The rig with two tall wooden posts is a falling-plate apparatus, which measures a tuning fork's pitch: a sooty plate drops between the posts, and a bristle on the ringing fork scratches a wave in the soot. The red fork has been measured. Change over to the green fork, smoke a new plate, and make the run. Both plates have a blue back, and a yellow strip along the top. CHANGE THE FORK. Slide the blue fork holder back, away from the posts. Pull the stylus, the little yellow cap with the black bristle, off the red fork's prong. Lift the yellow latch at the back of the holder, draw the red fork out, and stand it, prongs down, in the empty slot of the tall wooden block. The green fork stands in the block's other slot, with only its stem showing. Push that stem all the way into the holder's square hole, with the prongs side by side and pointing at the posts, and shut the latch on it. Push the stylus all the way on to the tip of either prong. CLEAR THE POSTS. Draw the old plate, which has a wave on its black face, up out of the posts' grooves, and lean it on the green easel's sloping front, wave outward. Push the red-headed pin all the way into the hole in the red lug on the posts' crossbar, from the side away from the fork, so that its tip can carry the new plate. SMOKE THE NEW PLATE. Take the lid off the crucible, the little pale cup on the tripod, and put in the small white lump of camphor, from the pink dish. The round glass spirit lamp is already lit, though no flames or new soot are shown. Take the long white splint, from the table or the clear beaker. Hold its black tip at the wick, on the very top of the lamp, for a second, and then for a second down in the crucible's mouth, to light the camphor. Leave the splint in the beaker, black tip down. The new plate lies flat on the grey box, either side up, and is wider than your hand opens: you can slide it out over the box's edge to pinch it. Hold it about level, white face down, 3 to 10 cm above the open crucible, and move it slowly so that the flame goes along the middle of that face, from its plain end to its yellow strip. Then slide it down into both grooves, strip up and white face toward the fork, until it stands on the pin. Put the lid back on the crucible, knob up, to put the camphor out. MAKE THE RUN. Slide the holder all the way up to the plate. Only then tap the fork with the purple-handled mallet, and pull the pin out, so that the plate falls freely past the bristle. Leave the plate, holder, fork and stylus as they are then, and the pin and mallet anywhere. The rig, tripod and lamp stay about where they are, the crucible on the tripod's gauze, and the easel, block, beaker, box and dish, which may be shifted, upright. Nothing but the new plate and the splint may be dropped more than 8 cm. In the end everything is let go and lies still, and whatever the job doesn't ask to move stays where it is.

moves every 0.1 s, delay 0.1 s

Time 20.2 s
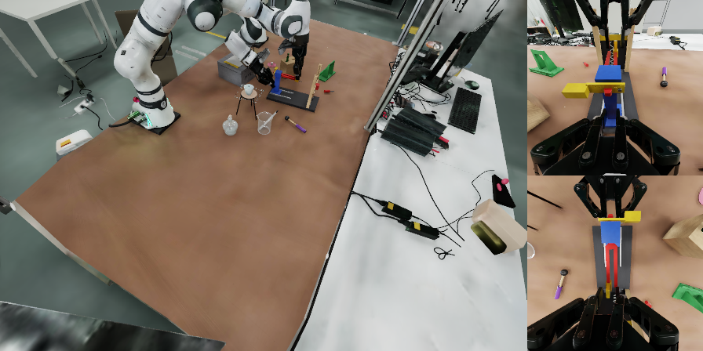C554 R566678552514599495534500594030e454578502 L536700564575560472466500406022e445607677

R498499499
R498499498
R498499498
R498499499
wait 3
R499499500500499501470
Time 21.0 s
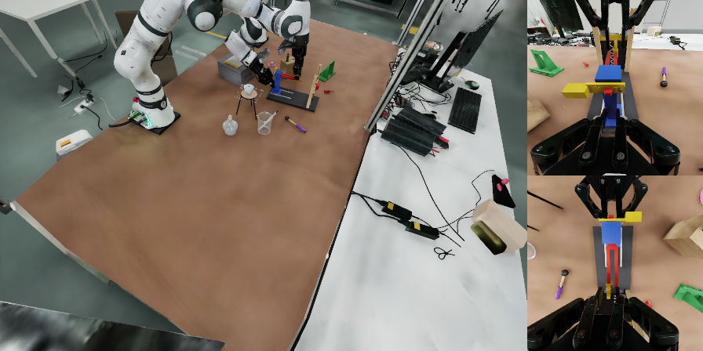C554 R565678552513599495534501594030e454578502 L536700564575560472466500406022e445607677

R499499500500499501470
R500499500501499500470
R500499501501499500485
R499500501501499500493
